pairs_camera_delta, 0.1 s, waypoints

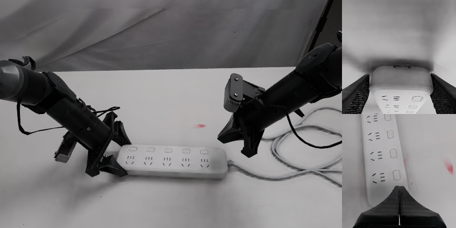R 115 49 506, -55 52 66, 24 -66 72, 0. L -112 101 548, 54 64 55, 4 -67 74, 73. Camera 465, -2 -73 -68

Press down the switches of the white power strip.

R: position x=+7 y=-6 z=-7 rotation rx=+0.4 ry=-0.4 rz=-0.1 | L: position x=-1 y=-1 z=-1 rotation rx=+0.1 ry=-0.1 rz=+0.1 grip=+26
